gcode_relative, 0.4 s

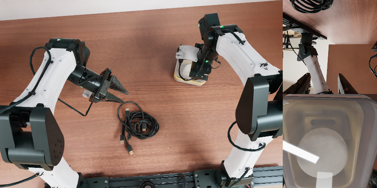R 416 -210 65, 9 6 -99, 95 -30 7, 90. L 273 76 181, -34 -79 -51, 93 -37 -4, 28. Camera 72 30 786, 32 -2 -95, -7 -100 0

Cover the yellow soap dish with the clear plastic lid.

T1 G91 G1 X-2.4 Y0.0 Z-8.5 A0.0 B1.5 C-0.4 S86.4
T2 G91 G1 X0.0 Y0.0 Z0.0 A0.0 B0.0 C0.0 S29.1
